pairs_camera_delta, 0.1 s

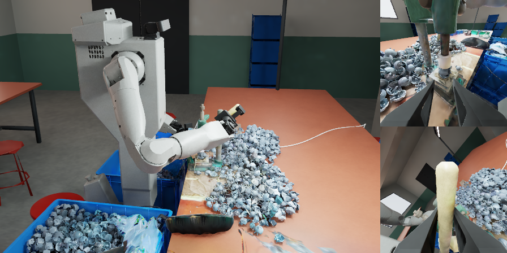R 183 -54 1809, 10 -35 93, 66 72 20, 30. L 27 111 2023, 52 46 -72, -85 19 -50, 38. Camera 899, 0 -94 -34

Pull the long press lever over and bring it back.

R: position x=-19 y=-17 z=-4 rotation rx=-1.3 ry=+3.3 rz=-9.0 grip=-5 | L: position x=+0 y=+0 z=+0 rotation rx=-0.1 ry=-0.1 rz=+0.0 grip=+1
